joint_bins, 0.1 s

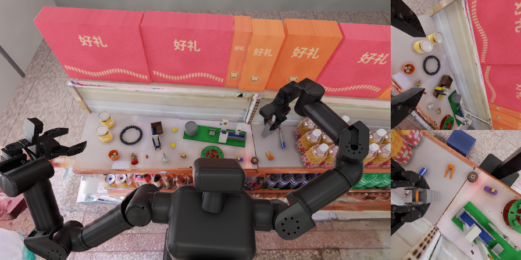R joints -126 -53 124 -87 -21 -13 85, 480 -292 131, -5 3 -100, 77 64 -2, 28. L joints 40 54 97 -118 23 64 -94, 266 550 276, 71 -39 -58, -49 -87 -1, 103. Camera -167 46 1088, 53 3 -85, 8 -100 1

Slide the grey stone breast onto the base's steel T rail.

126 128 128 127 127 128 129 41 128 128 128 128 128 128 128 255
